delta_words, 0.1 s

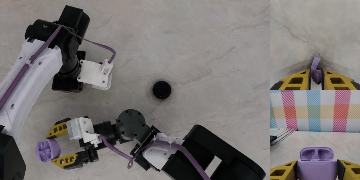R -176 688 72, -96 -6 -27, -27 1 96, 49. L -153 764 249, -1 100 -2, -9 -2 -100, 13. Camera 780, 0 96 29, 100 0 0

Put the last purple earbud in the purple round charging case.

R close 41 L left 3 up 6 away 3 ccw 14 close 13
